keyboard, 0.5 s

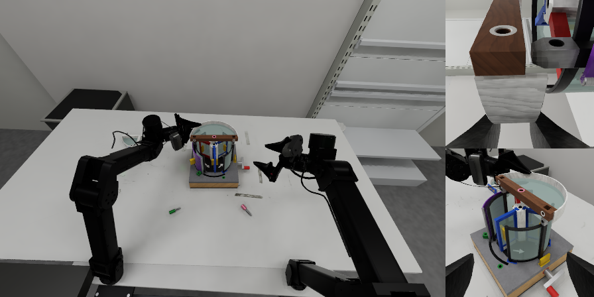R 152 484 380, -76 38 52, 57 1 82, 87. L -89 536 562, 93 1 36, -1 100 -1, 26. Camera 739, 3 77 64, 100 -3 0

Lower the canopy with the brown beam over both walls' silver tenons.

L> f6 x26
